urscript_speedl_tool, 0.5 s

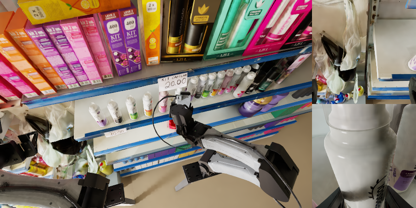R 114 624 425, 3 29 96, 100 -1 -3, 43. L -426 453 169, -21 56 80, 96 -1 26, 98. Camera 707, 0 84 54, 100 0 0

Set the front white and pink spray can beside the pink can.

speedl(in_tool([-0.016, -0.010, 0.007, -0.01, 0.00, 0.01]), a=5) # right
rq_move(255) # right
speedl(in_tool([0.000, 0.000, 0.000, 0.00, 0.00, 0.00]), a=5) # left
rq_move(0) # left
